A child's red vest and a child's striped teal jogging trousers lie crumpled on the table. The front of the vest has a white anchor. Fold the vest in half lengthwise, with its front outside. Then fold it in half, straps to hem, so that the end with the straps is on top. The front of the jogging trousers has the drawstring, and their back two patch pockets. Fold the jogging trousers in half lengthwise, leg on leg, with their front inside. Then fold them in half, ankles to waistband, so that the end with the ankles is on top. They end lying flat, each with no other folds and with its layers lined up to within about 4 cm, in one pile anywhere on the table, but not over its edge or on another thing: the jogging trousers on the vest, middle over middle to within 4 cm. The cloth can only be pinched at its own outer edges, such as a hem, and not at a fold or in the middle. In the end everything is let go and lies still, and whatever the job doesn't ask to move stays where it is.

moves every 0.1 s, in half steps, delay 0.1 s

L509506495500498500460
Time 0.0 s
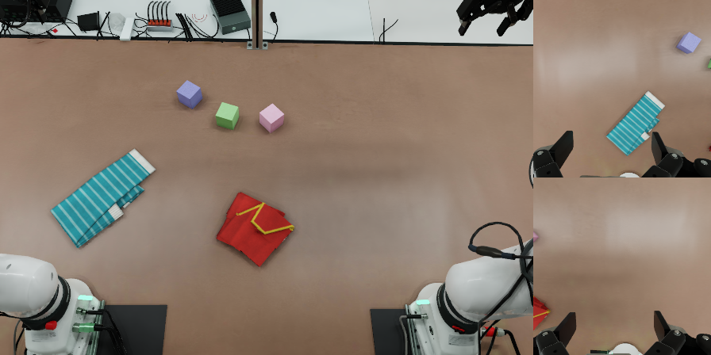C564 R620664418496600492600504506089e625622310 L364660417495600502600505495088e363620301

L520512488500498500460
L549528470500494500460
L577542454500490500468
L608556433501486498483
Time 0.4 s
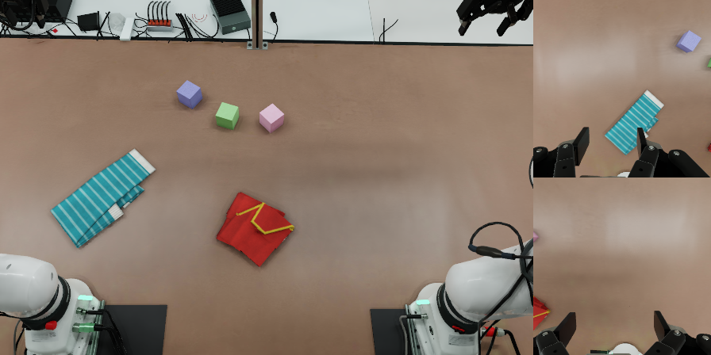C564 R620664418496600492600504506089e625622310 L370665415495600500600505498045e364619298

L623564417503484500494
L630570404504480498500
L630572399504476498500
L628574398504474495500
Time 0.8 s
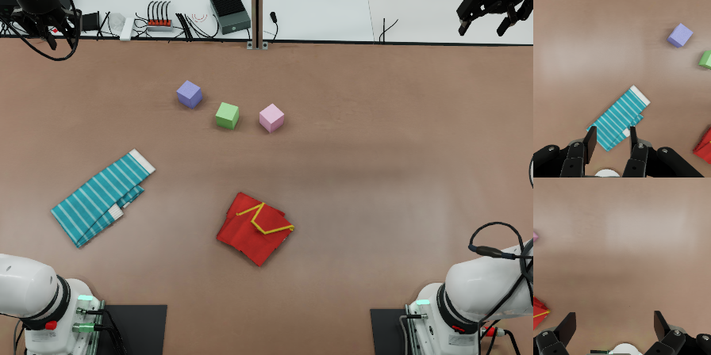C564 R620664418496600492600504506089e625622310 L390675404494600499600506507041e365618291

L626574401504472495500
L623576404504470495500
L622574405504470495500
L623574407504468495500
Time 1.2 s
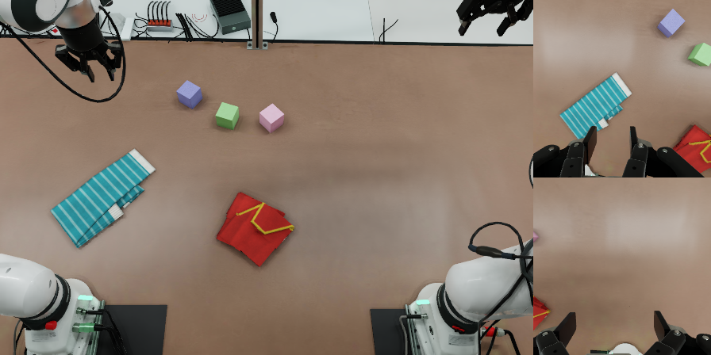C564 R620664418496600492600504506089e625622310 L408686393495600499598505520041e367618284

L623572407504468495500
L624570409504466495500
L622570411504466495500
L621568413504466495500
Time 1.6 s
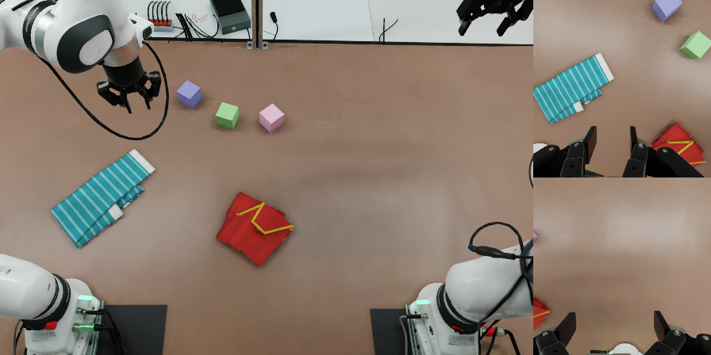C564 R620664418496600492600504506089e625622310 L428697381496600499594504535041e368618280

L621568413504466495500
L623568414501466496500
L625572418501468496500
L629574422499468494500
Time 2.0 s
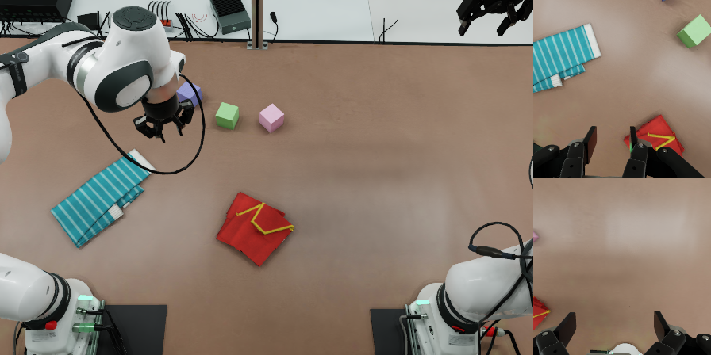C564 R620664418496600492600504506089e625622310 L448709367497600500586502552041e371618281

L632578424499470494500
L635578424498470496500
L635578424498472496500
L634578428498474496500
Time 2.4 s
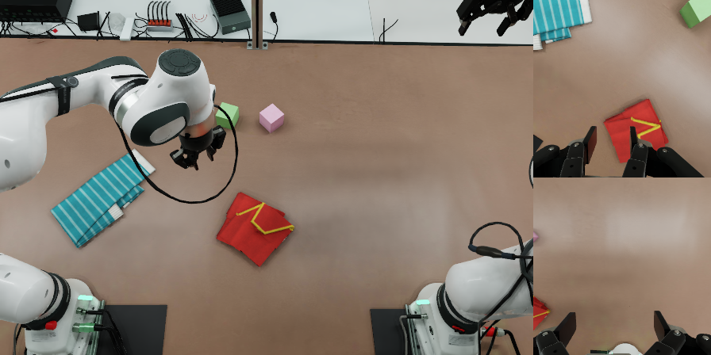C564 R620664418496600492600504506089e625622310 L466720356499600500578501563041e376619285

L635574434501476498500
L630580440500480500500
L630588443500482500500
L614612453498486499500
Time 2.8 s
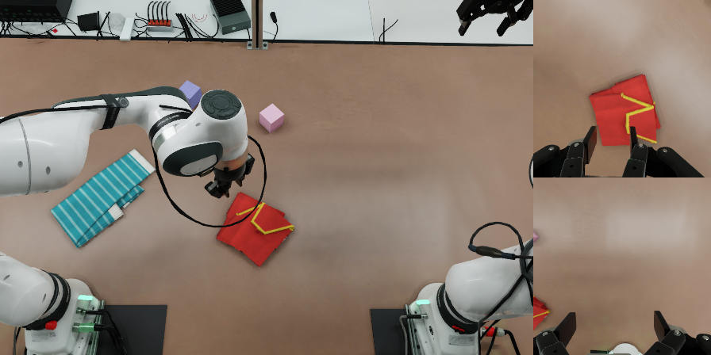C564 R620664418496600492600504506089e625622310 L483732344499600500570500571041e383622295

L601632463498492499500
L572642478
L552644490
L532624502
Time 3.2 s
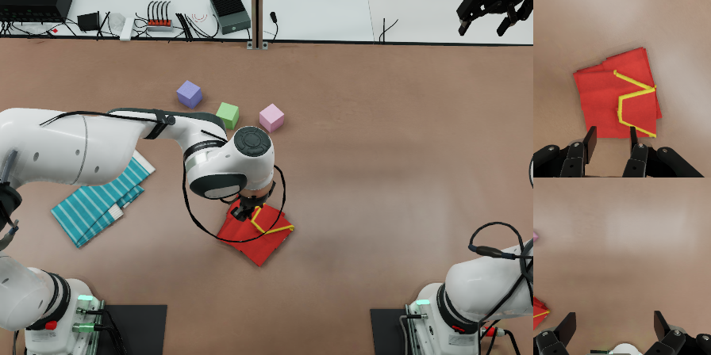C564 R620664418496600492600504506089e625622310 L494755338500600499568501573041e393629309

L521604509
L515568510
L514542511
L514516508506498499500
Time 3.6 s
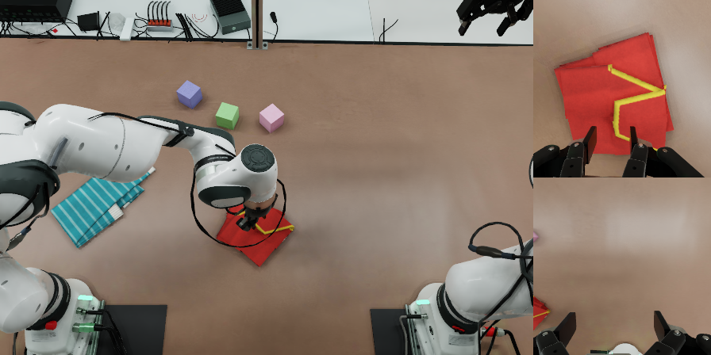C564 R620664418496600492600504506089e625622310 L495767338500600497568502573041e398634315

L512500510506498499500
L511494509507498501500
L511494509507500501500
L509496507507500501500
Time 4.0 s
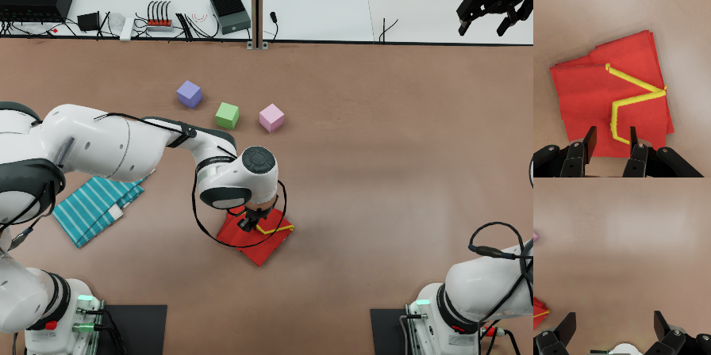C564 R620664418496600492600504506089e625622310 L496768338500600498568502574041e399635316

L507496508
L505496507
L502498504
hold
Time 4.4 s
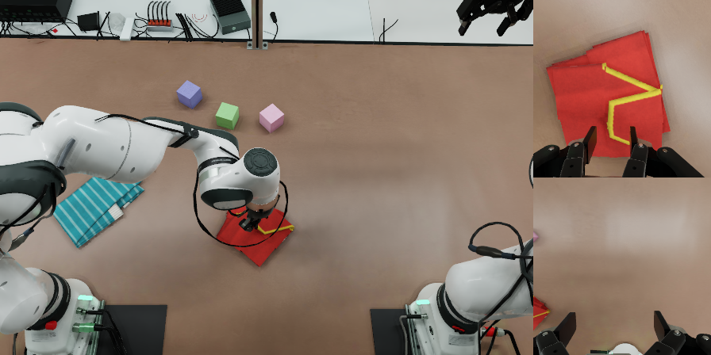C564 R620664418496600492600504506089e625622310 L497768339500600500568500574041e400635316

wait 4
L497504498
L494508495
L491512493
L488516490
L489520491
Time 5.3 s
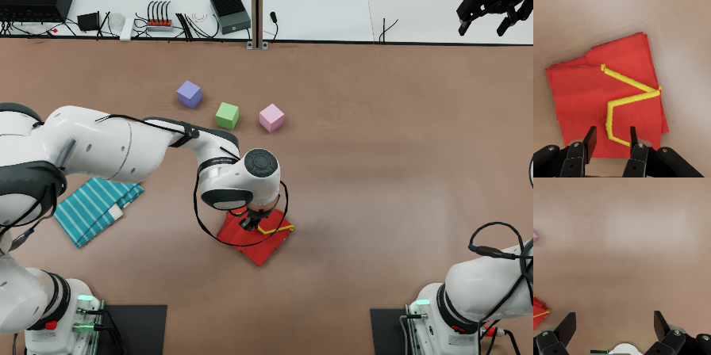C564 R620664418496600492600504506089e625622310 L496768339499600501568500574041e400635316

L492524491
L495524493
L498526493
L499528494
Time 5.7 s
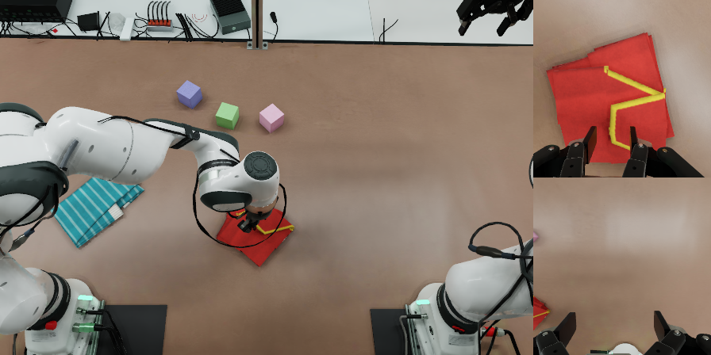C564 R620664418496600492600504506089e625622310 L495770338499600501568500574041e401636316

L499526494
L499526494
L499526494
L501524496
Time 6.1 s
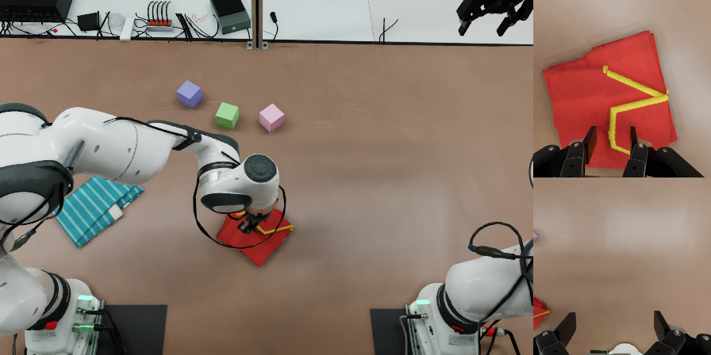C564 R620664418496600492600504506089e625622310 L495773338498600501568501574041e402637317

L501524496
L501524496
L501524496
L501526496
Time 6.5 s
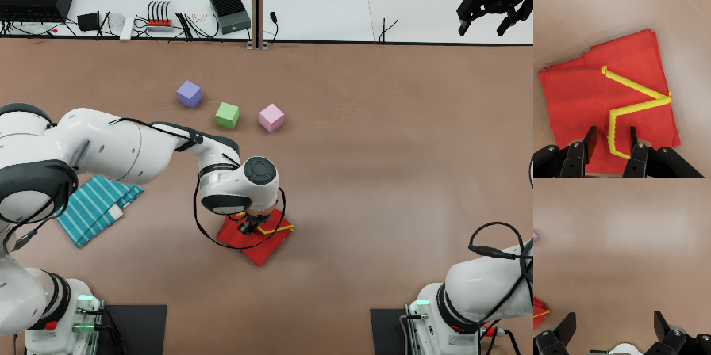C564 R620664418496600492600504506089e625622310 L495776338498600501568500574041e403638318

L502526494
L502526494
L502526494
L504524495
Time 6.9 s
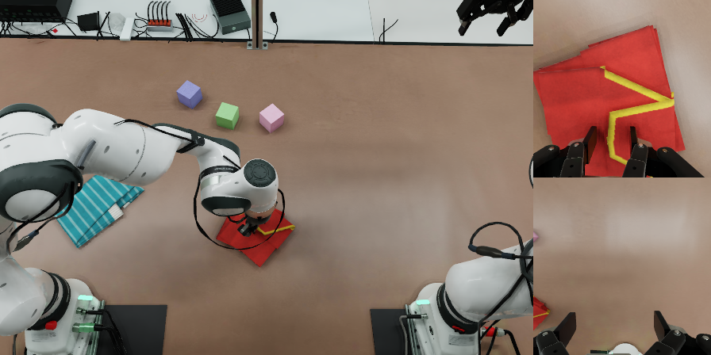C564 R620664418496600492600504506089e625622310 L495779338498600501568500574041e404639318

L502526497
L502528494
L502532494
L501538493
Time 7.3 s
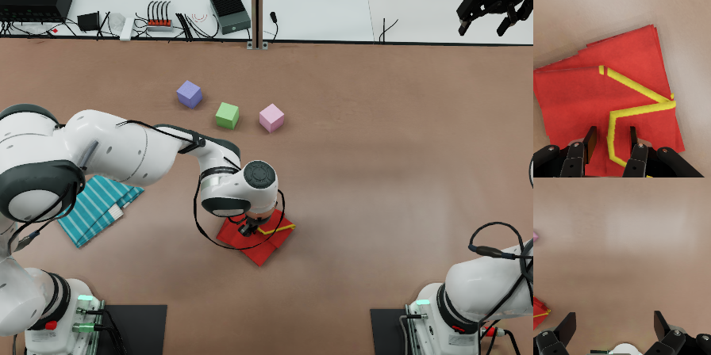C564 R620664418496600492600504506089e625622310 L495779339499600502568499574041e404640318

L500500500500500500500
L500500500
hold
hold
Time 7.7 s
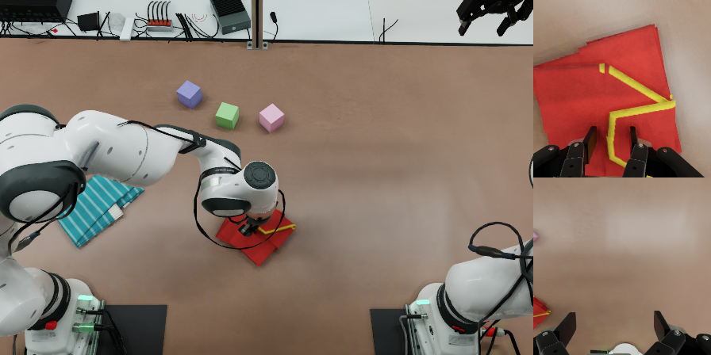C564 R620664418496600492600504506089e625622310 L496779339499600502568499574041e405640318

L495500496
L495498493
L495492491497500500500
L494488488494500501500
L494486488
L494484485493500499500
L496484486493500499500
L496486486493500499500
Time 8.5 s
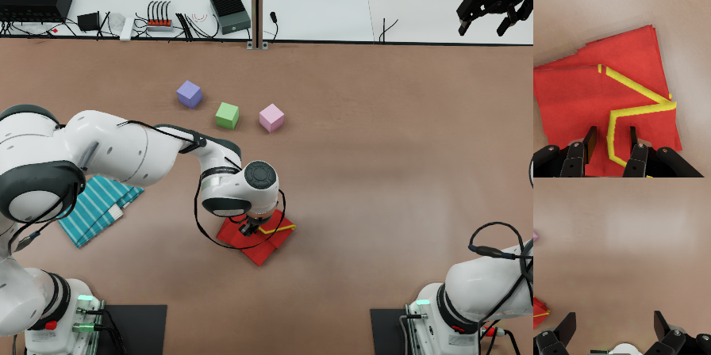C564 R620665418496600492600504506089e625622310 L496779339499600502568499574041e405640318

L494486488493500499500
L494486488493500499500
L494486488493500499500
L495488491
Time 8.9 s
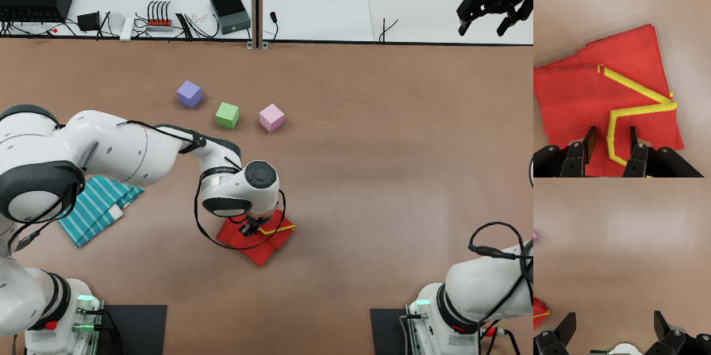C564 R620665418496600492600504506089e625622310 L496778338499600501567500574041e404640318

L494490495
L494494498
L494498498
L494500498
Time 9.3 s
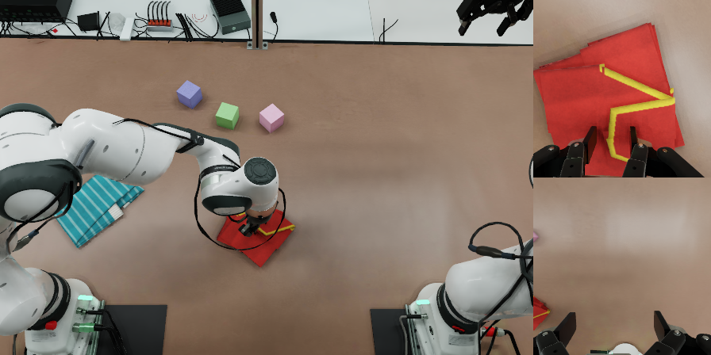C564 R620665418496600492600504506089e625622310 L496777338499600499568501574041e403639318

L497502498
L498500499
hold
L502500501501500498460
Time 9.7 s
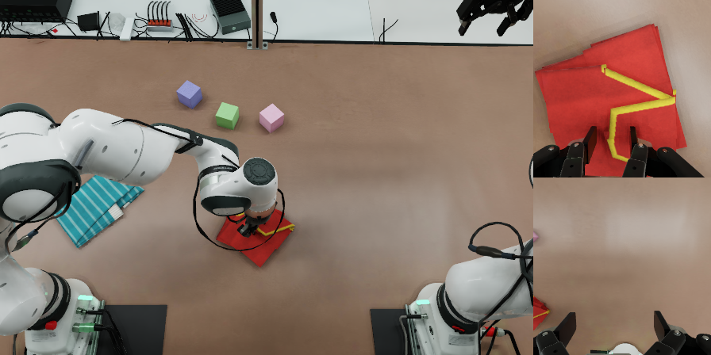C564 R620665418496600492600504506089e625622310 L495777337499600499568502573041e403639318

L502500501501500498460
L502500501501500498460
L502500501501500498473
L502502501501500498488
